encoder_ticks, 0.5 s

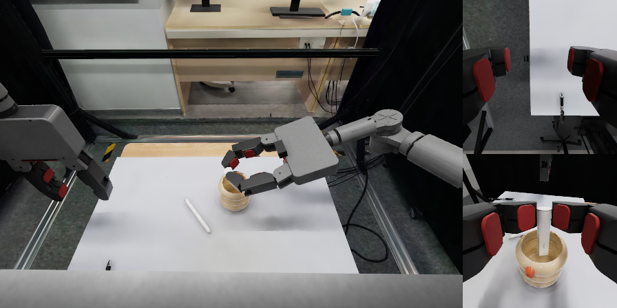R joints -26 65 16 -51 141 73 -97, 500 19 150, -16 93 -34, 98 17 0, 3. L joints -148 -62 127 -111 -72 132 -65, 458 425 121, -1 -1 -100, -1 -100 1, 106. Torso joints 355. Base. Camera 136 1 671, 65 0 -76, 1 -100 0
1747,2787,2231,1467,3656,2874,944,3,368,1342,3488,782,1232,3548,1308,106,355,0,0,2048

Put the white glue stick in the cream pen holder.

1719,2801,2235,1522,3653,2896,893,0,368,1342,3488,782,1232,3548,1308,106,355,0,0,2048
